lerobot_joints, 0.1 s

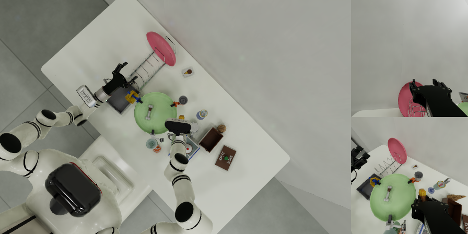R joints 88 71 -11 91 61 -16 -110, 437 -93 153, 40 28 -87, 58 -81 0, 21. L joints -20 -120 -17 -18 102 88 2, 447 217 212, 94 -17 29, -18 -98 1, 67. Camera 368 -105 1354, 6 4 -100, 68 -73 1
{"right_j1.pos": 88.4, "right_j2.pos": 71.2, "right_j3.pos": -11.3, "right_j4.pos": 90.6, "right_j5.pos": 61.1, "right_j6.pos": -15.9, "right_j7.pos": -110.5, "right_grip.pos": 31, "left_j1.pos": -20.1, "left_j2.pos": -120.1, "left_j3.pos": -16.7, "left_j4.pos": -18.5, "left_j5.pos": 101.8, "left_j6.pos": 88.0, "left_j7.pos": 1.6, "left_grip.pos": 100}

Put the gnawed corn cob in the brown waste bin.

{"right_j1.pos": 83.2, "right_j2.pos": 70.2, "right_j3.pos": -9.3, "right_j4.pos": 89.6, "right_j5.pos": 57.9, "right_j6.pos": -18.5, "right_j7.pos": -106.8, "right_grip.pos": 7, "left_j1.pos": -20.1, "left_j2.pos": -120.1, "left_j3.pos": -16.7, "left_j4.pos": -18.5, "left_j5.pos": 101.8, "left_j6.pos": 88.0, "left_j7.pos": 1.6, "left_grip.pos": 100}
